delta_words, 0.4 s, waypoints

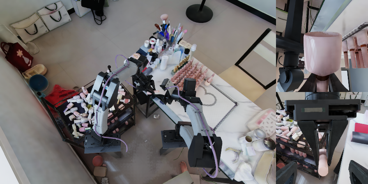R 115 796 415, -79 41 45, 50 0 87, 64. L 85 834 433, 63 70 -34, 48 0 88, 14. Camera 1067, -1 89 46, 100 1 0

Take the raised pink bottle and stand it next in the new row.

R right 0 tipaway 0 close 43 L right 3 up 7 near 3 tipnear 1 tipright 1 close 14
